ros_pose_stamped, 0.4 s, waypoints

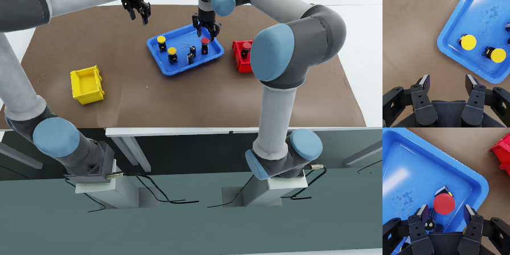R 554 -85 107, 0 0 -100, -57 -82 1, 56. L 556 206 205, -1 0 -100, -53 -85 1, 56. Camera -297 -1 865, 44 -1 -90, -2 -100 0
right_pose: {position: {x: 0.5545, y: -0.0852, z: 0.1071}, orientation: {x: 0.955, y: -0.297, z: -0.001, w: 0.003}}
right_gripper: {position: 0.0559}
left_pose: {position: {x: 0.5562, y: 0.2062, z: 0.2053}, orientation: {x: 0.960, y: -0.278, z: -0.002, w: 0.003}}
left_gripper: {position: 0.0559}

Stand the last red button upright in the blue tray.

right_pose: {position: {x: 0.5553, y: -0.0842, z: 0.1117}, orientation: {x: 0.955, y: -0.296, z: 0.001, w: 0.001}}
right_gripper: {position: 0.0557}
left_pose: {position: {x: 0.5560, y: 0.2062, z: 0.2053}, orientation: {x: 0.960, y: -0.278, z: -0.002, w: 0.002}}
